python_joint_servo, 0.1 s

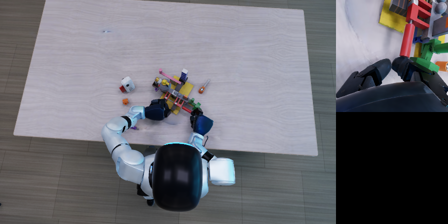R joints -6 -17 47 -10 -31 55 -56, 242 -91 29, 49 32 -81, 87 -25 43, 0, tips -14 87 123, -12 93 121, -51 51 54. L joints -55 44 -97 31 80 30 65, 298 58 41, 78 -33 -53, -40 -92 -1, 18, tips 1 69 126, 2 94 130, 43 43 56. Camera 31 27 996, 23 1 -97, 3 -100 0
right.servo_j([-0.109, -0.299, 0.820, -0.174, -0.542, 0.957, -0.970])
right.gripper.move(0.000)
right.move_thumb(-0.014, 0.087, 0.123)
right.move_index(-0.012, 0.093, 0.121)
right.move_middle(-0.051, 0.051, 0.054)
left.servo_j([-0.954, 0.763, -1.688, 0.545, 1.402, 0.522, 1.138])
left.gripper.move(0.018)
left.move_thumb(0.001, 0.069, 0.126)
left.move_index(0.002, 0.094, 0.130)
left.move_middle(0.043, 0.043, 0.056)

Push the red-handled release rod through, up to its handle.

right.servo_j([-0.108, -0.298, 0.823, -0.180, -0.549, 0.971, -0.968])
right.move_thumb(-0.014, 0.088, 0.122)
right.move_index(-0.012, 0.094, 0.122)
right.move_middle(-0.051, 0.051, 0.053)
left.gripper.move(0.000)
left.move_index(0.002, 0.095, 0.130)
